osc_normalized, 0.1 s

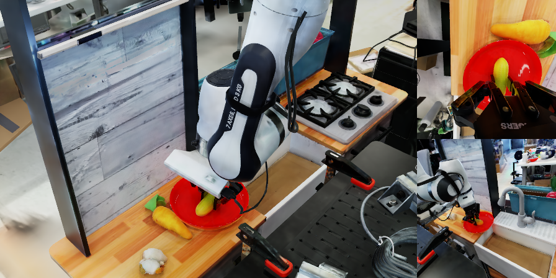R 561 7 22, 11 0 -99, 98 18 10, 31. Camera 11 557 810, 56 -55 -62, -70 -71 0

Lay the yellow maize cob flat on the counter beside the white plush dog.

[-0.012, 0.031, 0.093, -0.005, 0.007, 0.061, 1.00]
